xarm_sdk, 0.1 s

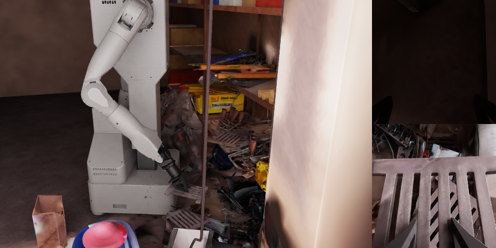R 263 -421 333, 60 -15 -79, -24 -97 0, 37. L -139 356 160, 48 0 -87, 0 -100 0, 89. Base. Head -18 71. Camera 327 -1914 1222, -4 94 -34, 100 5 0
right.set_servo_cartesian([263.1, -420.6, 332.9, 179.7, -38.1, -13.4])
right.set_gripper_position(348)
left.set_servo_cartesian([-139.2, 355.7, 160.3, 180.0, -29.0, 0.2])
left.set_gripper_position(844)
base.move(0.0, 0.0, 0.0)
head.move(-17.8, 71.2)

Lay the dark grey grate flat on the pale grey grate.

right.set_servo_cartesian([257.3, -431.0, 316.9, 179.4, -38.1, -14.0])
right.set_gripper_position(0)
left.set_servo_cartesian([-137.4, 358.5, 160.5, 180.2, -29.1, 0.2])
head.move(-17.8, 71.1)
